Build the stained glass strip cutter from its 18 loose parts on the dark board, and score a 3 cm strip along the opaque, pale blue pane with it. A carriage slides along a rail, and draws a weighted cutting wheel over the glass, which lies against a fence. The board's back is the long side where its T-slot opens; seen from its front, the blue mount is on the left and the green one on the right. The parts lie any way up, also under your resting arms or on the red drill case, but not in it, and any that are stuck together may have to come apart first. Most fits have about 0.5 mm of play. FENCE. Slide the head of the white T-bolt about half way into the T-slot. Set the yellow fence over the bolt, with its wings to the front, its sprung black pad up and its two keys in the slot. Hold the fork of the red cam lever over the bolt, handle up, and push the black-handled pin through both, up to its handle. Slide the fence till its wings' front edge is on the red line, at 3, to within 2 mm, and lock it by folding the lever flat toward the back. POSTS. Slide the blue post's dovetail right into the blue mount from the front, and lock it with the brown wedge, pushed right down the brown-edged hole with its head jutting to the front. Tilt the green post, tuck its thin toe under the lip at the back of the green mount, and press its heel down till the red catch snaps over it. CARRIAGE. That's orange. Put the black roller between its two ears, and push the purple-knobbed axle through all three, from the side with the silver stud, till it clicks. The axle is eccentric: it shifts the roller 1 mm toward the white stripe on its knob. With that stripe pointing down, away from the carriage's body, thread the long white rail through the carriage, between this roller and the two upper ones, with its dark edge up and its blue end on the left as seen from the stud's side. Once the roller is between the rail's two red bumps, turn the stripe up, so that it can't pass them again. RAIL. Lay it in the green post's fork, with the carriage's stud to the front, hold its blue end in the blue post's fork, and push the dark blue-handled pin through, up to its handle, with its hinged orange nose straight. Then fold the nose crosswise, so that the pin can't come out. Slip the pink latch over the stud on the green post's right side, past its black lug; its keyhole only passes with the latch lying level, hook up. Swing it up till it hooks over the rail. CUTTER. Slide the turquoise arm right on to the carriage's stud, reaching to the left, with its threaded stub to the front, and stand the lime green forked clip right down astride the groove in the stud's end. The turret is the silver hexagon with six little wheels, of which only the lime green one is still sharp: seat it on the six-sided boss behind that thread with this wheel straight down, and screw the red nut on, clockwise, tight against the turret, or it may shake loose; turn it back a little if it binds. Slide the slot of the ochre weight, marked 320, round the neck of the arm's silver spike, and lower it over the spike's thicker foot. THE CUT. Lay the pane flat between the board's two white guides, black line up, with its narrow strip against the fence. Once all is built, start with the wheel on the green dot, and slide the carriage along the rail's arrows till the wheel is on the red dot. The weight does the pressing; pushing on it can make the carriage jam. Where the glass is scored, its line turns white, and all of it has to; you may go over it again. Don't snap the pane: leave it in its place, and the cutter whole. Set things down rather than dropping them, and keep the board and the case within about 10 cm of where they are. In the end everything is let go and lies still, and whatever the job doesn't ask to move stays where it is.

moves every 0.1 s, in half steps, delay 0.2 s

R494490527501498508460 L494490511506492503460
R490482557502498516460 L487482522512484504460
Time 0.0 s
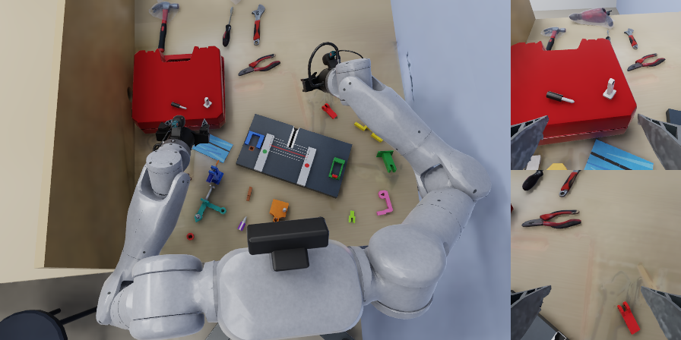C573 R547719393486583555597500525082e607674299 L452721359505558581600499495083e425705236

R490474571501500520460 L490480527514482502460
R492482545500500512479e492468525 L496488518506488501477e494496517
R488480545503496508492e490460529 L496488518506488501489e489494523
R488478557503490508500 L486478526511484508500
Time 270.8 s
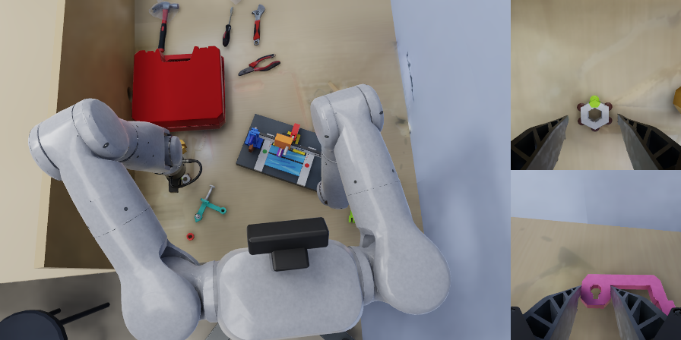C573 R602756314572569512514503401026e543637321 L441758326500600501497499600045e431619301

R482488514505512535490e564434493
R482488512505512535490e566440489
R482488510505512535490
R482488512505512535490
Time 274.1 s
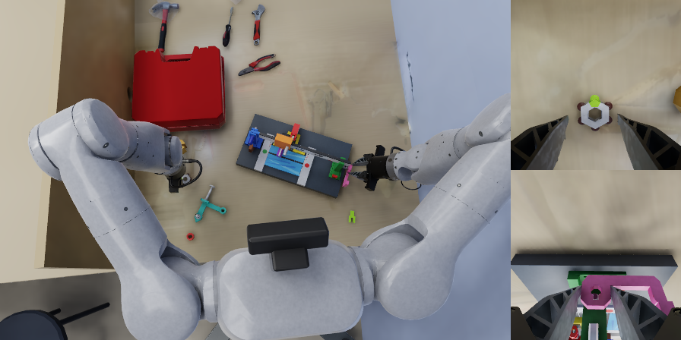C573 R575751331447583519466500406026e603621305 L441758326500600501497499600045e431619301

R494498501500500502490
R493498503
R493498505
R493500503
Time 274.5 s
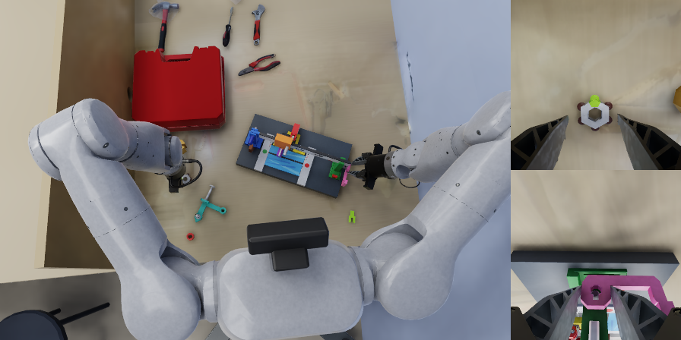C573 R574751331447583518467499406026e603621305 L441758326500600501497499600045e431619301

R492500501
R492500501
R492498503
R491498505
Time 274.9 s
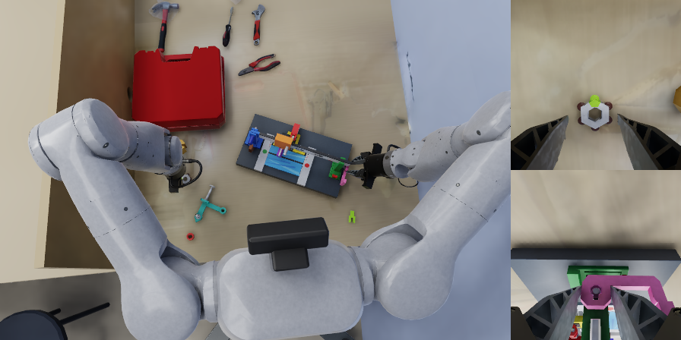C573 R573751332447583518467499406026e602621305 L441758326500600501497499600045e431619301

R490500503
R490500503
R490500501
R492500501
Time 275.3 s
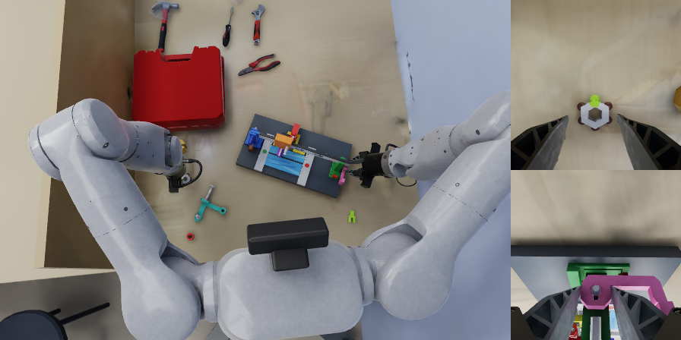C573 R572751333447583518467499406026e602621306 L441758326500600501497499600045e431619301

R492498501
R493498503
R492500503
R492500503
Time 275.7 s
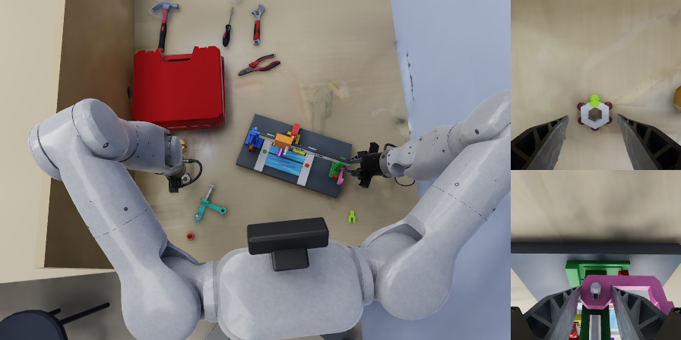C573 R571751333447583518467499406026e602621306 L441758326500600501497499600045e431619301

R494500501
hold
hold
hold
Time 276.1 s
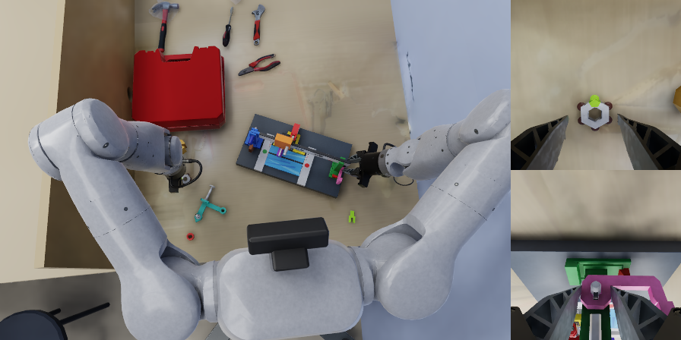C573 R570751333447583518467499406026e601621306 L441758326500600501497499600045e431619301

hold
hold
hold
R498500500502500500514
R498500500502500500511
R498498500500500500509
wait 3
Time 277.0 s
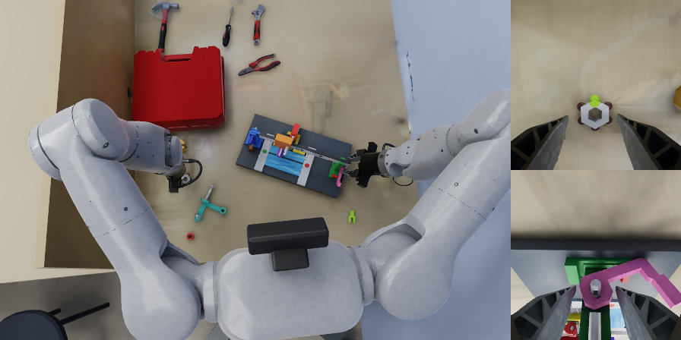C573 R570751333447583518467500406036e601620306 L441758326500600501497499600045e431619301

R517492494
R534482489
R529468492490514497494
R512454498482528496494
R499446504482528496500
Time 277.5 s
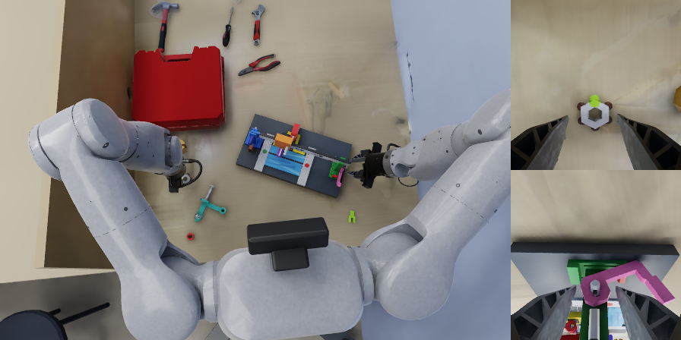C573 R573749332448583518465498406035e602618304 L441758326500600501497499600045e431619301

R501446504480528495500
R501448504480530495500
R499450506483530494500
R498456502485530492500
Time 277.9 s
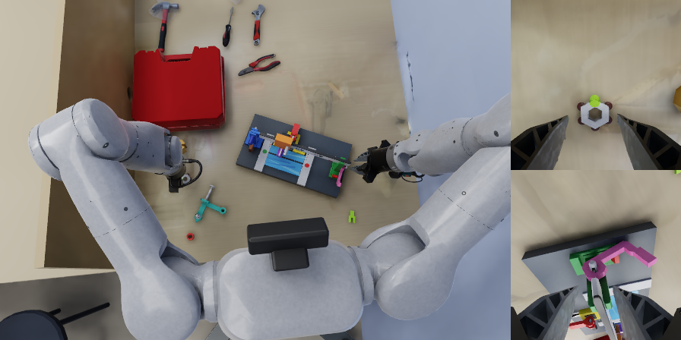C573 R574739331454587515446486417031e599608300 L441758326500600501497499600045e431619301

R498462500485530492500
R498470498485532492500
R496474497487532490500
R495480495490532488500
